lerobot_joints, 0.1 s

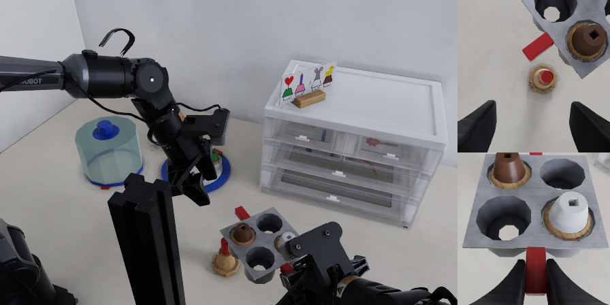R joints 43 56 -12 19 1 -20, 156 -101 138, 47 59 -65, 78 -62 0, 15. L joints -34 84 -59 -21 55 57, 238 81 193, 10 -39 -92, -97 -22 -1, 56. Camera -199 -140 657, 72 30 -62, 38 -93 0
{"right_j1.pos": 43.4, "right_j2.pos": 55.8, "right_j3.pos": -11.6, "right_j4.pos": 19.3, "right_j5.pos": 1.3, "right_j6.pos": -20.3, "right_grip.pos": 15, "left_j1.pos": -34.2, "left_j2.pos": 83.6, "left_j3.pos": -58.9, "left_j4.pos": -20.6, "left_j5.pos": 54.9, "left_j6.pos": 56.9, "left_grip.pos": 57}

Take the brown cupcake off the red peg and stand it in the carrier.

{"right_j1.pos": 43.4, "right_j2.pos": 55.8, "right_j3.pos": -11.6, "right_j4.pos": 19.3, "right_j5.pos": 1.3, "right_j6.pos": -20.3, "right_grip.pos": 0, "left_j1.pos": -35.8, "left_j2.pos": 82.7, "left_j3.pos": -59.4, "left_j4.pos": -22.2, "left_j5.pos": 57.9, "left_j6.pos": 61.1, "left_grip.pos": 58}
